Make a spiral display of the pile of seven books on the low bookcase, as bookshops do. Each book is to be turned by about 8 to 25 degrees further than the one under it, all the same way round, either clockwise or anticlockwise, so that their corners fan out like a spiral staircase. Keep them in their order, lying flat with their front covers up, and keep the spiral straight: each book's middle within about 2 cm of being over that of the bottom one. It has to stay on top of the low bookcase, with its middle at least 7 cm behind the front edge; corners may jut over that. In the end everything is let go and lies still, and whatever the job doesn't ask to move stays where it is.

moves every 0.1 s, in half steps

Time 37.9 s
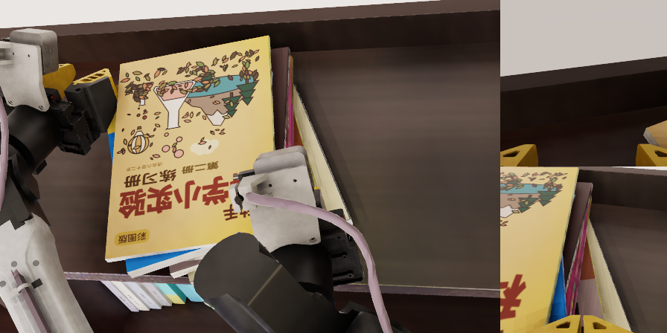C554 R463667353493530595600503507000 L406667401537528589593498462046

R560500528501516490500 L501504504
R554504529501516490500 L501506504
R550508529499516490500 L500506502
R548512530499516490500 L500504500
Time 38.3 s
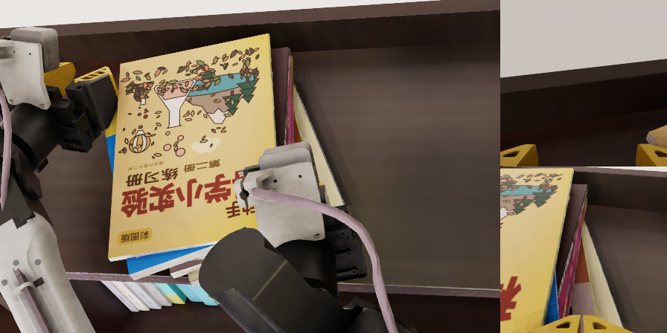C554 R464667354493530595600503506000 L406667401536528589593498463046

R547512530499516490500
R545516532499516490500
R545514532499516490500
R545514532499516490500
R545514530499516490500
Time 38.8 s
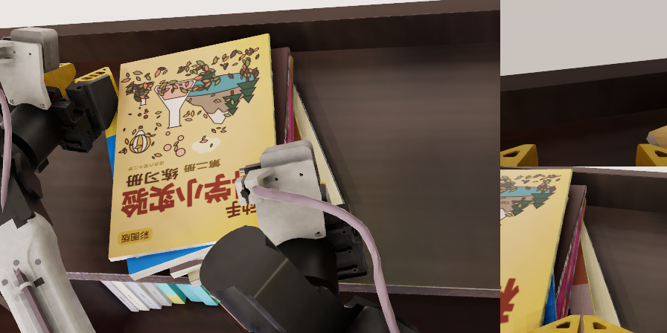C554 R464667354494530595600503506000 L406667401535529589593498464046

R544516528499516490500
R544516528499516490500
R544516528499516490500
R542516529499516490500
R544516528499516490500
R544516528499516490500
R544516528499516490500
R544516528499516490500
R544516528499516490500
R544516528499516490500
R500500500500500500500 L500500500
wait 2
R504502501
R512492496 L503492494
R519482489 L506484487
R537480503500506498500 L492484485500498500500
R555480519500510500500 L477484483502496500500
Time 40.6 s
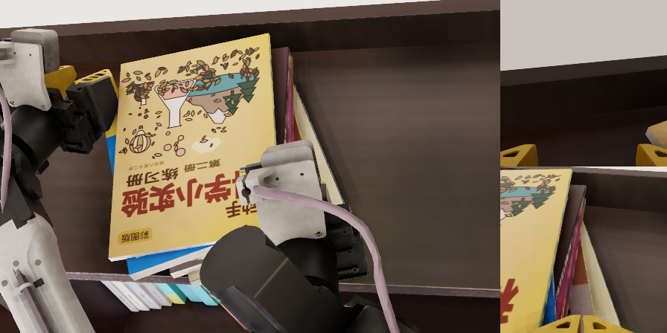C554 R464667355493530595600504506000 L406667401535530589593497465046

R573480530500514498500 L465482481504494501500
R586480539502520498500 L457482478504492501500
R593478542502522498500 L452482476504490501500
R575472532506520499500 L459482479504492501500
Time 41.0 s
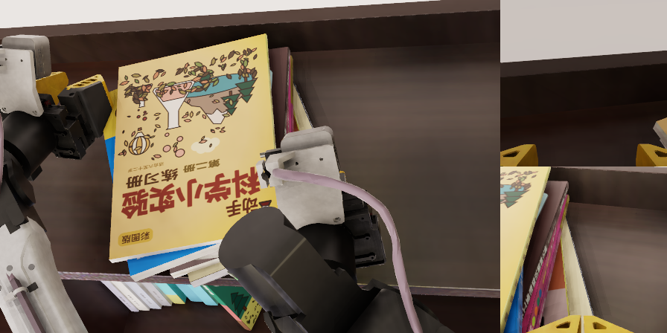C554 R468668357495533594600503504000 L403668399533530589594496467046

R500500500500500500500 L500500500500500500500
R500500500500500500500 L500500500
R495488497 L494498499
R507452491509500509500 L494498499
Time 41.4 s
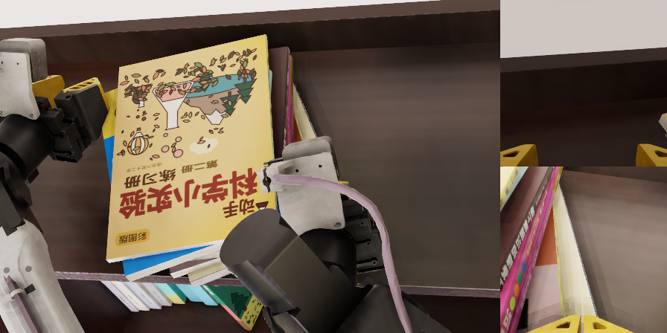C554 R468678360498538592600498503000 L403668399533531589594496467046

R512428486514502512500 L494496499
R512428486514502512500 L494496499
R512428486512502513500 L494496499
R518416487516502512500 L494488499504500501500
R524404487518502512500 L494482499508500501500
R531392488520502511500 L496474499510500501500
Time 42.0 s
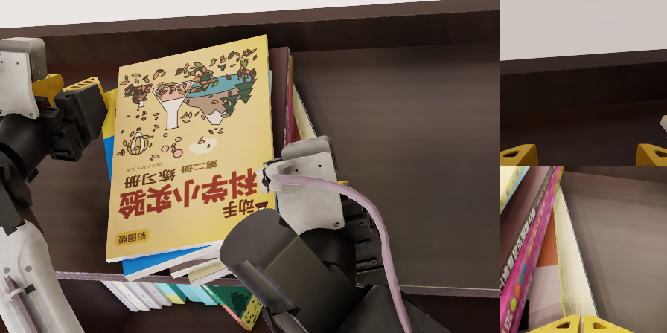C554 R468677360498538592600498504000 L402668400532530590594497467046

R537380487522502511500 L495470497512500498500
R539368487526502513500 L497464492512500496500
R538362485526502515500 L498462488511500494500
R538372483524502513500 L500462486509500495500
